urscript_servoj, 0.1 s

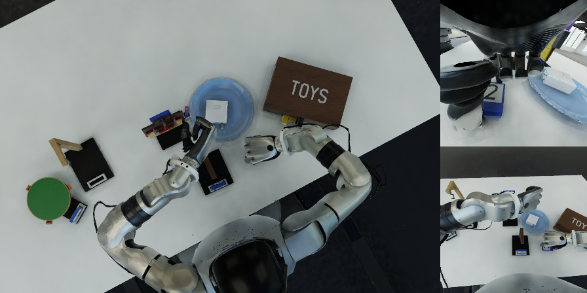R joints -19 -66 44 1 -77 -47 -23, 208 -150 14, 1 2 -100, -19 -98 -3, 53, tips -12 -52 139, -9 -121 136, 5 -76 88, 19 -80 86, 30 -85 75. L joints -62 44 -52 -24 80 -27 -30, 330 -17 219, 87 10 -48, 5 -99 -11, 21, tips -1 79 134, -4 113 133, 7 79 84, 22 81 85, 36 82 77. Camera 183 -22 1339, 6 -3 -100, -40 -92 0
servoj([-0.3391, -1.1536, 0.7611, 0.0252, -1.3483, -0.8117, -0.4020]) # right
rq_move(94) # right
set_thumb([-0.012, -0.052, 0.139]) # right
set_index([-0.009, -0.121, 0.136]) # right
set_middle([0.005, -0.076, 0.088]) # right
set_ring([0.019, -0.080, 0.086]) # right
set_little([0.030, -0.085, 0.075]) # right
servoj([-1.0852, 0.7619, -0.9002, -0.4202, 1.3913, -0.4637, -0.5271]) # left
rq_move(192) # left
set_thumb([-0.001, 0.079, 0.134]) # left
set_index([-0.004, 0.113, 0.133]) # left
set_middle([0.007, 0.079, 0.084]) # left
set_ring([0.022, 0.081, 0.085]) # left
set_little([0.036, 0.082, 0.077]) # left

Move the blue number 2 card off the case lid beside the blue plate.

servoj([-0.3402, -1.1536, 0.7622, 0.0252, -1.3483, -0.8121, -0.4018]) # right
rq_move(85) # right
set_thumb([-0.013, -0.052, 0.139]) # right
rq_move(182) # left
set_thumb([-0.001, 0.080, 0.133]) # left
set_index([-0.003, 0.113, 0.133]) # left
